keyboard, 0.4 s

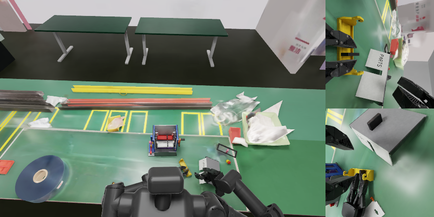R 283 1187 369, -22 86 46, -89 1 -45, 66. L 201 1297 423, 87 25 42, 43 1 -90, 31. Camera 1324, 1 77 64, 100 -1 0

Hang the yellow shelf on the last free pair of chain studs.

L> d1 x31
